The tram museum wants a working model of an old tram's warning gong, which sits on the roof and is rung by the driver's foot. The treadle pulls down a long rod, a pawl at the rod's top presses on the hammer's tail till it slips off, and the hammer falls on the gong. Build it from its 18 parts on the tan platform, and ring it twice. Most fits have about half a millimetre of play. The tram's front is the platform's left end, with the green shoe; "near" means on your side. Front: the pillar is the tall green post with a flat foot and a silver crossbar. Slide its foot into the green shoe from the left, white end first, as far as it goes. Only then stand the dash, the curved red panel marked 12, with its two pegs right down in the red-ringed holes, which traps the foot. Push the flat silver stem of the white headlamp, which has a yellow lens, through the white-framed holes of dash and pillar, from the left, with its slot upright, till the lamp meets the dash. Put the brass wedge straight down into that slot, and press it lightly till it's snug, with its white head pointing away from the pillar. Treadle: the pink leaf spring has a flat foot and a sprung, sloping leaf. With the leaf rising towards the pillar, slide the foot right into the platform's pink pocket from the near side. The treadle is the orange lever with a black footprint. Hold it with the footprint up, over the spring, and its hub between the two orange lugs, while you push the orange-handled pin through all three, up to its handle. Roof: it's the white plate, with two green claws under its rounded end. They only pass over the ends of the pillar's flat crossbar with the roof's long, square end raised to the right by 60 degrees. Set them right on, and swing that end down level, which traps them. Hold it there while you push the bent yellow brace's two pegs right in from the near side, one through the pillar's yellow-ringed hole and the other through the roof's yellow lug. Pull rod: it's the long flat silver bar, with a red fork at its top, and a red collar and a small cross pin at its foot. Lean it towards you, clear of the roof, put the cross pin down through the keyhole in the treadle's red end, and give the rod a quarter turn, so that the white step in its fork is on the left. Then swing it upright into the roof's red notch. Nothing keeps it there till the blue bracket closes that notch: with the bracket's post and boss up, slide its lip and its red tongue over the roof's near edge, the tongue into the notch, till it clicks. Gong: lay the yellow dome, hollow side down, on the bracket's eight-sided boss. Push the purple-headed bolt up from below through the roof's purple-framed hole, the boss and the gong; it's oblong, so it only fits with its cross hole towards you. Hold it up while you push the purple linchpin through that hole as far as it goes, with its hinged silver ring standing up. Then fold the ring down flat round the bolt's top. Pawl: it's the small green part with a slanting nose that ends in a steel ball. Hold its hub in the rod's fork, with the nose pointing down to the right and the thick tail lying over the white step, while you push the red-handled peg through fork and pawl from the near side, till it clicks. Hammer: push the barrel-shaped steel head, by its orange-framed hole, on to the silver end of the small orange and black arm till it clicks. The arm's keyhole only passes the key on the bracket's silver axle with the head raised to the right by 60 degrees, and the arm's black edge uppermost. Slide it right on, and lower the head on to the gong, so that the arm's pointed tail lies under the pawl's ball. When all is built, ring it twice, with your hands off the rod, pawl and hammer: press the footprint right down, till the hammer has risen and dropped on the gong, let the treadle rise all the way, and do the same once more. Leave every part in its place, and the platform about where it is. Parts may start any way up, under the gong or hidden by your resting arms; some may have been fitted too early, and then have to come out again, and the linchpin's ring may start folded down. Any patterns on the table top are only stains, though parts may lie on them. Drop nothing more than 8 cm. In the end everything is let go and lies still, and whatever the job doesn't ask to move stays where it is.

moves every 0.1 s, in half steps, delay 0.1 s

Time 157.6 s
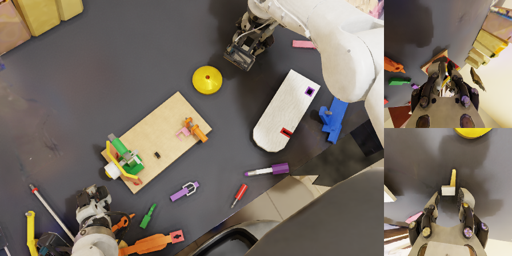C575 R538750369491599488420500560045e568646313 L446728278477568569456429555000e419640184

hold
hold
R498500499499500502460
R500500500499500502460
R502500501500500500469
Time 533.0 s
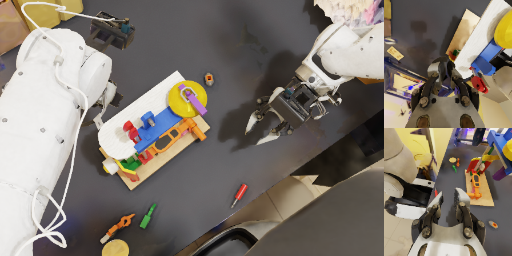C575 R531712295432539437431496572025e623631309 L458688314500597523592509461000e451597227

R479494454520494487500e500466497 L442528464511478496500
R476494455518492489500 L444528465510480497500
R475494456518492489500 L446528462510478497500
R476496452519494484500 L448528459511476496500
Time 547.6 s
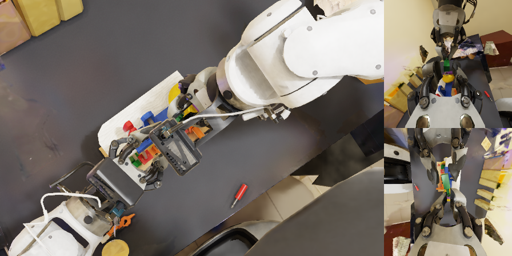C575 R496660295449586496440467573007e607598304 L493655290569489572571533437014e421612189

L499500502498500499486
L500500500500500500487
L500500500500500500487
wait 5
R500498500500500500514
R500498500500500500512
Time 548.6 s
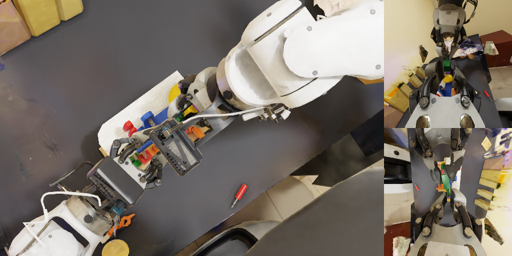C575 R496660295449586496440467573009e607598304 L493655290569489572571533437013e421612190

R500500500500500500509
hold
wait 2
R514478501
R530454503
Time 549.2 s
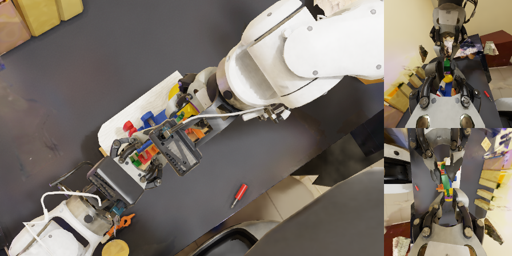C575 R497659295449586495439468573018e608597303 L493655290569489572571533437013e421612190

R534436505
R534436505
R519460504
R505484504
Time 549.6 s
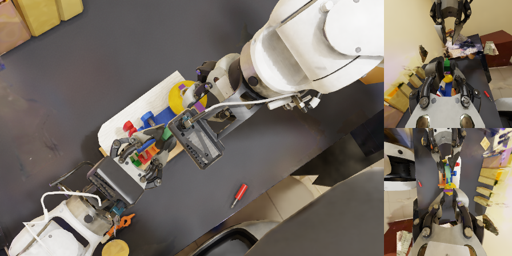C575 R503649296449586496440468573018e613596301 L493655290569489572571533437013e421612190

hold
hold
R508528493501498496514 L476500492496506495490
R517556488500496490514 L453500482493510490490
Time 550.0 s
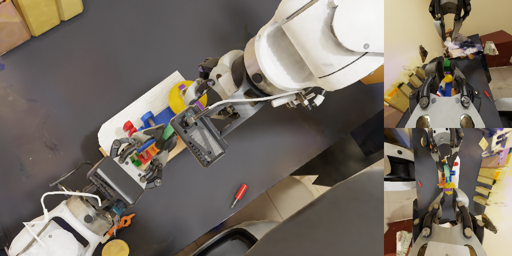C575 R504650296449586496439467572023e614597301 L492655289571489570569530435013e421612189

R520570483500496487509 L439502485491508488490
R519570484501496488500 L442504484492510487490
R520572483501494488500 L440504483492510487490
R520570483500496487500 L442506484491508488490
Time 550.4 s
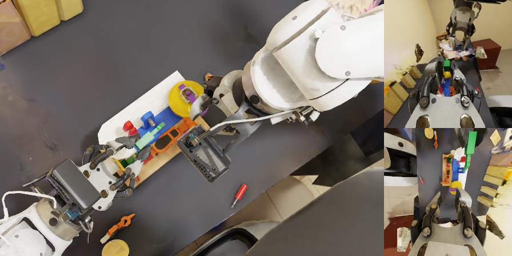C575 R508663293457590496434472570032e613599303 L481655285575486564566519427013e420613185

R520570483500496487500 L443504482493510490490
R522572481501494486500 L442504481492510487490
R522572481500496487500 L440506483491510488490
R520570483500496487500 L443508482491510488490
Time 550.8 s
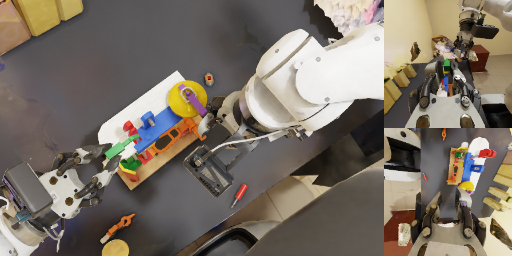C575 R512677290465593496431477568032e610601305 L470654281579482559561509421013e420615184

R522572481500494487500 L440506483491510488490
R522570481501494488500 L445508484491510488490
R523572480500496487500e468504509 L469506492495504494490e495524494
R523572480501496486500e463504510 L491506498e495520486
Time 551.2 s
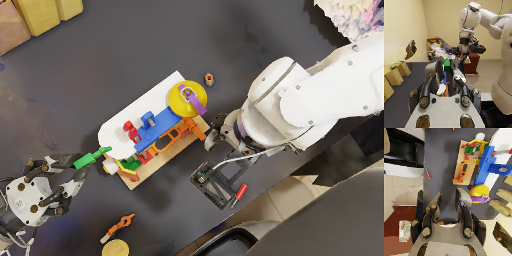C575 R516690287472596495427482566032e605603307 L460655278581479555556500417013e419617184

R523570482502494487500
R522570481500494487500
R523572480500496487500
R522570481500496487500
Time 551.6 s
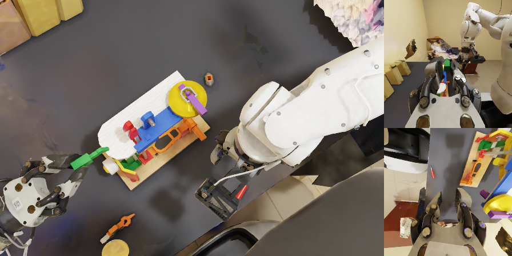C575 R520704285481598496424487563032e598605310 L460655278581478555556500417013e419619183

R523570480500494487500
R523572482500496487500 Le498512493
R523570482500496487500 Le497512490
R522570481501494488500
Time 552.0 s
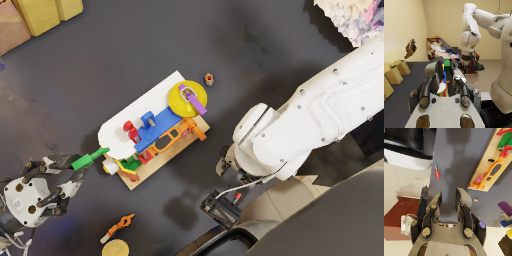C575 R524717282489599496421493561032e589610312 L460655278581479555556500417013e419620182

R520570483501494488500
R522564481500496487500
R514542488499498492500e464514501
R512534491500498493500
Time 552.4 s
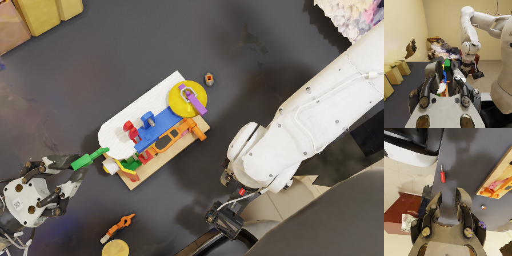C575 R528729279496600497419499558032e581615313 L460655278581479555556500417013e419620182

R509532494502498494500
R509532492501498496500
R509528492501498496500
R508524493
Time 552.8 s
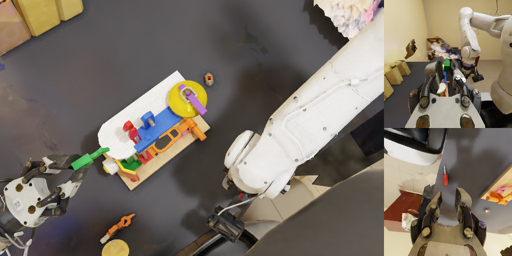C575 R529734278499600498418501557032e577617313 L460655278581479555556500417013e419620182

R506518495500498497500
R505516496
R504516495500498497500 Le499510494
R504516495 Le498510493
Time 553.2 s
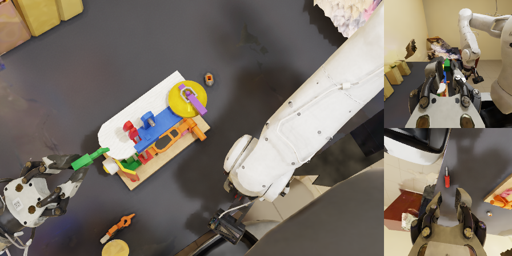C575 R530737277501600498418502557032e574620313 L460655278581479555556500417013e419621182

R505514496501500496500
R504510498
R501504498
hold
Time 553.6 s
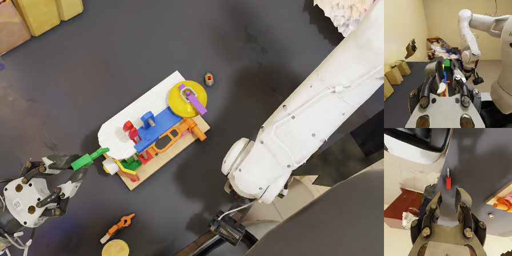C575 R531739277503600498418504556032e573621313 L460655278581479555556500417013e418621181

hold
hold
hold
hold
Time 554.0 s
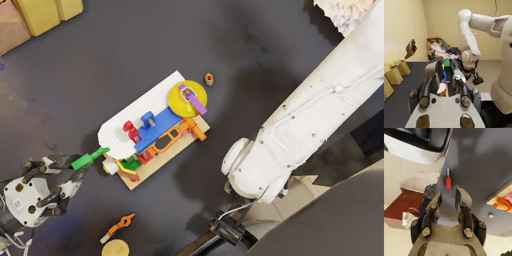C575 R531739277503600498418504557032e573621313 L460655278581479555556500417013e418621181

R501508498500500500494
R501512498500500500494
R501516498
R498510499
R498510499
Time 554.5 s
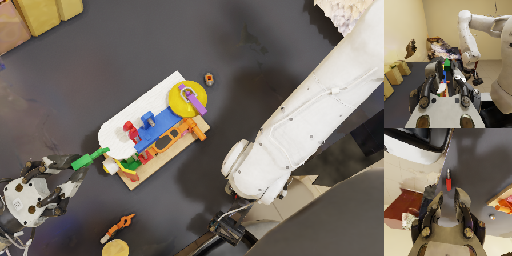C575 R531741276503600498418504557027e572623313 L460655278581479555556500417013e418622181

R498512499
R500514500501498498500
R500510500
R500510500
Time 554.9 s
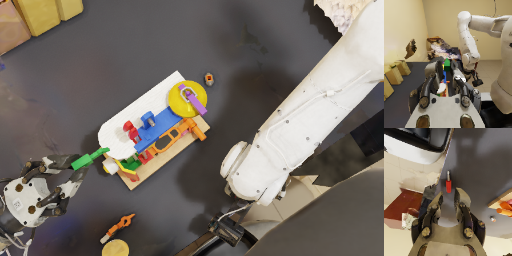C575 R531743276504600499417504556027e571624313 L460655278581479555556500417013e418622181

R500512500
R500516500
R500510500
R501510498
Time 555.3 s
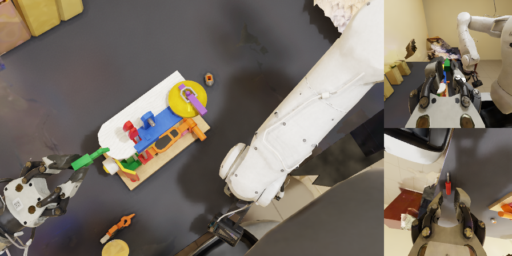C575 R531746277504600499417504556027e569626313 L460655278581479555556500417013e418622181

R498512499
R501516498
R500510500
R500510500
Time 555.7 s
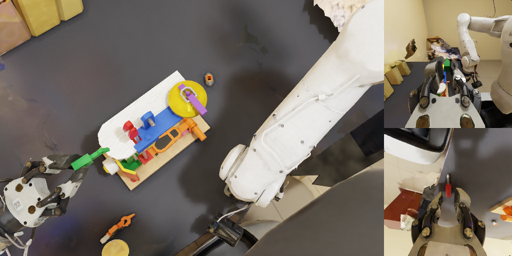C575 R531748276504600499417504556027e569627313 L460655278581479555556500417013e418622181

R498512499
R501516498
R501510498
R500504500
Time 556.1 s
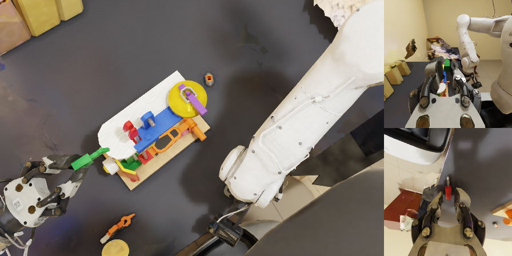C575 R531750276504600499417504556027e568629313 L460655278581479555556500417013e418622181

hold
hold
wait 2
R498500499502500501474
R500500500502500501474
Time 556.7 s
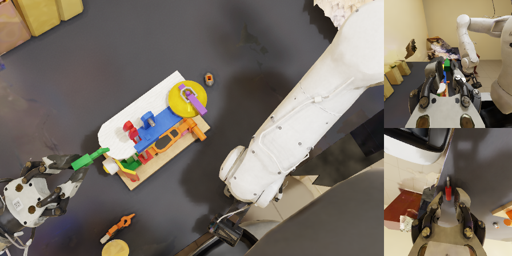C575 R531750277504600499417503556014e568629313 L460655278581479555556500417013e418622181

R501500498500498500486
R501500498500500500489
R500500500500500500489
R500500500500500500489
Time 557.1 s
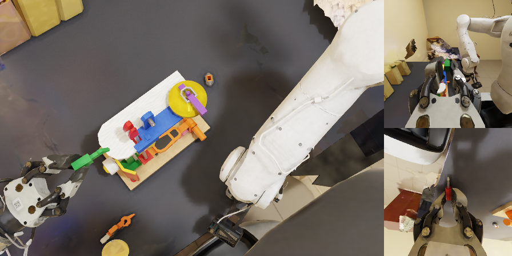C575 R531750276504600499417503556012e568628313 L460655278581479555556500417013e418622181

R500478500
R500454500
R496442502
R495442504
R498464503
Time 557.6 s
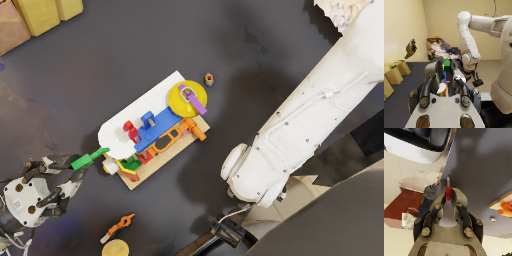C575 R532741276504600499417504556012e570623313 L460655278581479555556500417013e418622181

R495486504
hold
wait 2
R501484508500510500490 L513520520498500503490
R502468514497522500490 L525540536496500505490
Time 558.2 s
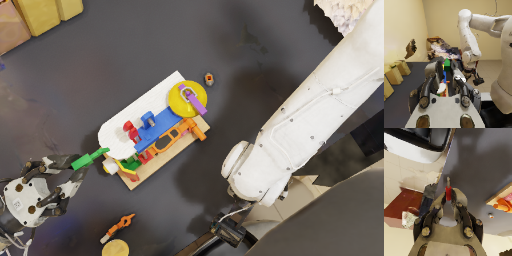C575 R532738276504600499419504558012e573620313 L461657279581480555557500418013e419622183

R500462517497526500490 L534550545495502506490
R499476512499516502490 L521532528
R499476512499514502490 L522530531498500503490
R503468512497520500490 L524540541498500506490
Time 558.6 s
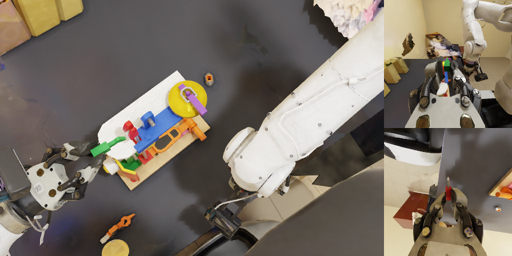C575 R532733279504600496428506569012e579617314 L466664286581484556557500418013e420624191

R500460517496526502490 L536550545495502506490
R499474512499516502490 L521530528
R500468517499520502490 L508510509
R504454518494532501490 L498500503
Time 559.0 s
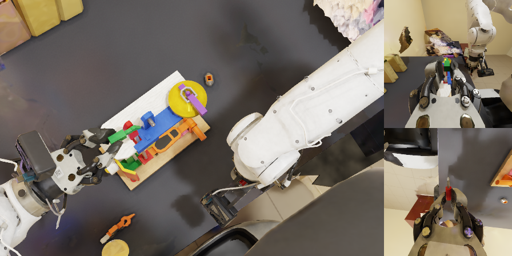C575 R533726281504600493439508579012e586614313 L470670292582487555556500417013e421626198

R496444525496538502490
R495444524496538502490
R490446520496538502490
R486448519496538502490
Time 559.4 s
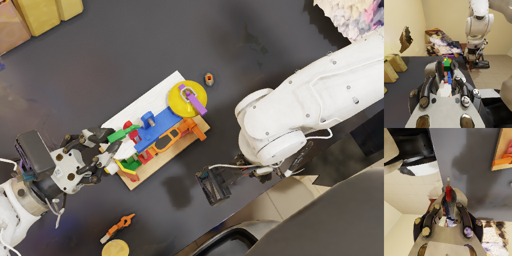C575 R532715284501599488463511592012e594611312 L470670292582487555556500417013e421627198

R480450517496538502490
R476452515496538502490
R472454511496538502490
R468456509496538502490
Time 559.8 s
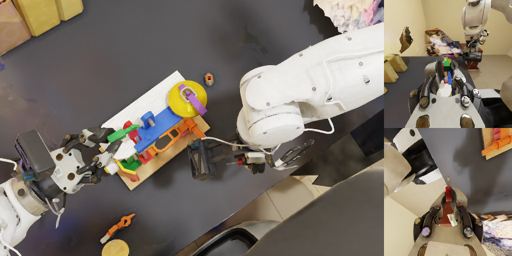C575 R528706286497599485490515598012e598608311 L470670292582487555556500417013e421627198

R467456508494538501490
R465456506494538501490
R461460506496536502490
R459462502496536502490
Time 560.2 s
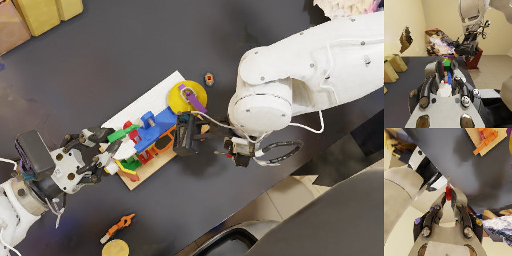C575 R521697287492598482517519597012e597607311 L470670292582487555556500417013e421627198

R451464498496538502490
R446464495494538501490
R440470490494536501490
R437472488494536501490
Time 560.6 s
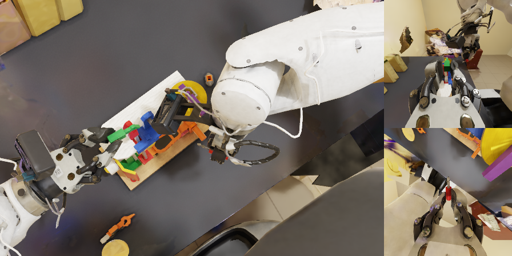C575 R510690286487597481544523587012e593605310 L470670292582487555556500417013e421627198

R435474484494536501490
R432476484494536501490
R458488489497520500490
R463488490497518500490e468484489
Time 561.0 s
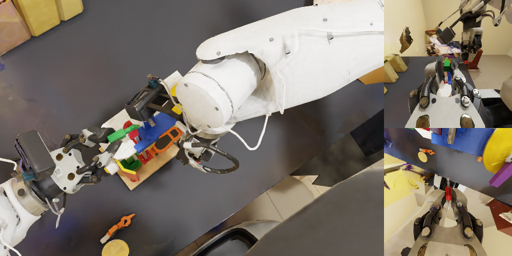C575 R499686283482597481562526574012e585605310 L470670292582487555556500417013e421627198

R458486489497524500490e465478486
R458484496500522500490
R477492498500512500490
R478494496500510500490
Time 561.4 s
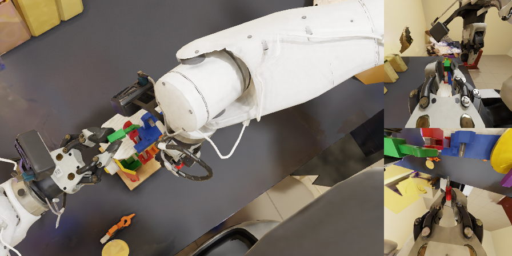C575 R492683282479596482572527564012e579602308 L470670292582487555556500417013e421627198

R479494494498512499490e477470480
R478492493497510500490e479462474
R484494505503508500490
R485494504502508501490
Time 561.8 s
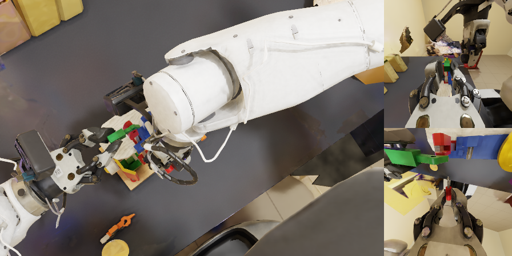C575 R487682280478596482576528559012e576599305 L470670292582487555556500417013e421627198

R487496498500508500490
R488496496498508499490e484468475
R487496498498506499490e482458467
R491496508504506501490
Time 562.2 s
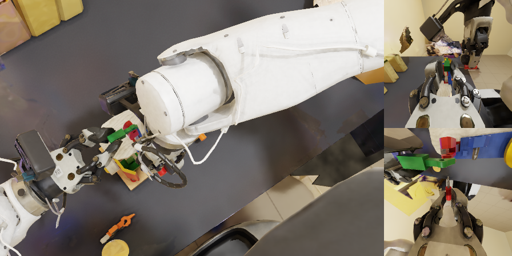C575 R485681279478596482579529554012e574596303 L470670292582487555556500417013e421627198

R495498506
Re496490492
Re496490492
hold
